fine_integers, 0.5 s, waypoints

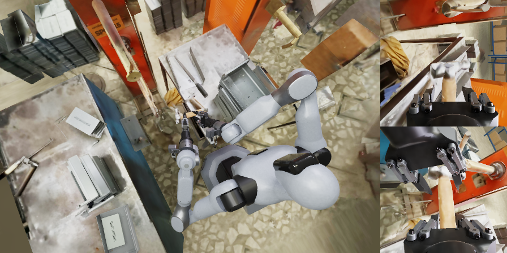R 448 177 172, 72 35 -60, 70 -27 66, 31. L 448 229 184, 78 -31 -55, 51 -19 84, 55. Camera 215 306 1267, 16 -7 -99, -43 -90 0
44809,17683,17166,19688,17320,12623,3087,44780,22867,18384,18365,12601,6667,5510

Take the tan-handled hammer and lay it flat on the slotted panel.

45503,18276,18399,19521,17155,13018,0,45194,22773,18090,18345,12630,6584,0
